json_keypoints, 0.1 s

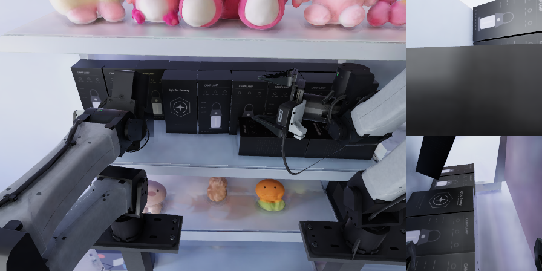R 242 -45 196, 32 95 -2, 10 -1 100, 98. L 208 290 136, 76 43 -49, 54 1 84, 66. Camera -315 60 499, 80 4 -59, 6 -100 0
{"right": {"points": [203.8, -159.1, 198.9, 236.2, -44.8, 137.3, 247.9, -45.9, 254.9]}, "left": {"points": [116.2, 239.2, 194.4, 230.6, 290.6, 171.9, 184.6, 289.9, 99.5]}}

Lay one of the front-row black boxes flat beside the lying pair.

{"right": {"points": [203.6, -159.1, 198.8, 235.9, -44.8, 137.2, 247.7, -45.9, 254.9]}, "left": {"points": [101.4, 240.3, 212.6, 219.5, 261.3, 177.8, 180.6, 269.3, 120.4]}}
